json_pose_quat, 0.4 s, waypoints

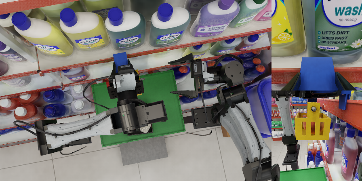R 140 -119 270, 7 100 1, 100 -7 0, 93. L 186 40 355, 95 4 -30, 5 -100 1, 40. Camera -4 23 1370, 11 -1 -99, -13 -99 0
{"right": {"position": [0.140, -0.119, 0.270], "rotation": [0.486, -0.514, -0.480, -0.519], "gripper": 0.093}, "left": {"position": [0.186, 0.040, 0.355], "rotation": [0.010, -0.806, -0.024, -0.592], "gripper": 0.040}}

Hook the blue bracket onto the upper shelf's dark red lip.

{"right": {"position": [0.139, -0.119, 0.270]}, "left": {"position": [0.186, 0.057, 0.351], "rotation": [0.019, -0.807, -0.013, -0.590], "gripper": 0.000}}
